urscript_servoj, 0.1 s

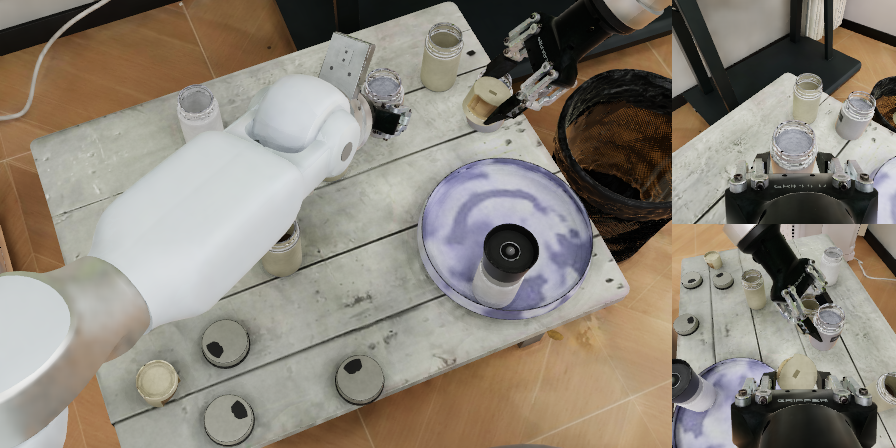R joints 29 35 -79 75 51 -17 -58, 572 -225 477, 16 57 -81, 97 -26 0, 46. L joints -18 -75 76 -70 -96 27 -9, 659 -136 415, 47 -52 -72, -74 -67 0, 54. Camera 123 156 1265, 42 -18 -89, -39 -92 0
servoj([0.5113, 0.6094, -1.3708, 1.3107, 0.8944, -0.2983, -1.0072]) # right
rq_move(139) # right
servoj([-0.3194, -1.3018, 1.3240, -1.2199, -1.6730, 0.4765, -0.1536]) # left
rq_move(120) # left

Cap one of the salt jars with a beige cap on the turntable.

rq_move(253) # right
servoj([-0.3284, -1.2769, 1.3451, -1.2860, -1.6303, 0.4591, -0.1162]) # left
rq_move(222) # left
